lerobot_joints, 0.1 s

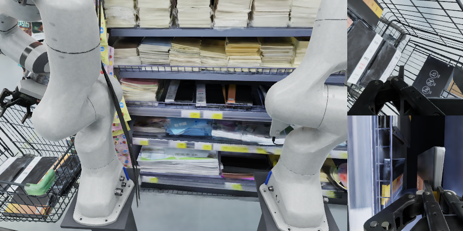R joints -16 20 -13 -169 142 89 -91, 423 -362 97, 97 18 -15, 15 -1 99, 10. L joints 59 -16 -10 -160 66 135 -40, 153 685 182, -42 58 -70, -41 57 71, 70. Camera -525 -3 700, 80 9 -59, 8 -100 -5
{"right_j1.pos": -15.7, "right_j2.pos": 20.4, "right_j3.pos": -13.1, "right_j4.pos": -169.3, "right_j5.pos": 141.8, "right_j6.pos": 89.4, "right_j7.pos": -91.4, "right_grip.pos": 11, "left_j1.pos": 58.9, "left_j2.pos": -15.8, "left_j3.pos": -9.6, "left_j4.pos": -159.9, "left_j5.pos": 66.1, "left_j6.pos": 134.6, "left_j7.pos": -40.3, "left_grip.pos": 80}

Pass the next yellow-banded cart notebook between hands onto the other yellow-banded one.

{"right_j1.pos": -14.9, "right_j2.pos": 20.5, "right_j3.pos": -10.6, "right_j4.pos": -165.5, "right_j5.pos": 144.9, "right_j6.pos": 94.6, "right_j7.pos": -89.0, "right_grip.pos": 0, "left_j1.pos": 58.9, "left_j2.pos": -15.8, "left_j3.pos": -9.6, "left_j4.pos": -159.9, "left_j5.pos": 66.1, "left_j6.pos": 134.6, "left_j7.pos": -40.3, "left_grip.pos": 79}
